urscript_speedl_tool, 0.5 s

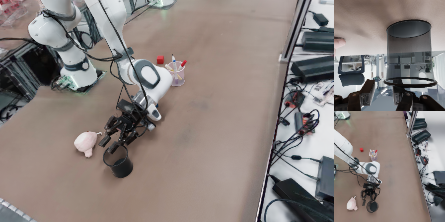R -291 646 430, -63 26 -73, 76 0 -65, 30. Camera 751, -8 74 67, 99 11 0

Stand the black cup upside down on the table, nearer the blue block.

speedl(in_tool([0.000, 0.000, 0.001, 0.00, 0.00, 0.00]), a=5)
rq_move(138)
